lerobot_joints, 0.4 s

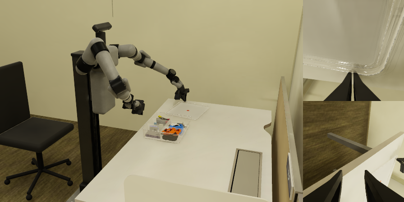R joints -48 17 -111 -103 -53 17 -15, 177 176 51, 5 72 -69, -2 69 72, 31. L joints -3 72 -12 -74 -43 -18 -39, 370 604 16, 26 24 -93, -96 17 -23, 2. Camera 943 -1638 850, -34 88 -34, 93 36 0
{"right_j1.pos": -48.4, "right_j2.pos": 16.9, "right_j3.pos": -110.8, "right_j4.pos": -103.4, "right_j5.pos": -53.3, "right_j6.pos": 17.1, "right_j7.pos": -14.6, "right_grip.pos": 34, "left_j1.pos": -3.5, "left_j2.pos": 71.7, "left_j3.pos": -11.7, "left_j4.pos": -74.0, "left_j5.pos": -43.0, "left_j6.pos": -18.4, "left_j7.pos": -38.5, "left_grip.pos": 3}

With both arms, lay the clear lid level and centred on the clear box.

{"right_j1.pos": -48.4, "right_j2.pos": 16.9, "right_j3.pos": -110.8, "right_j4.pos": -103.4, "right_j5.pos": -53.3, "right_j6.pos": 17.2, "right_j7.pos": -14.6, "right_grip.pos": 35, "left_j1.pos": -1.9, "left_j2.pos": 77.2, "left_j3.pos": -15.2, "left_j4.pos": -81.5, "left_j5.pos": -33.7, "left_j6.pos": -11.9, "left_j7.pos": -42.9, "left_grip.pos": 3}
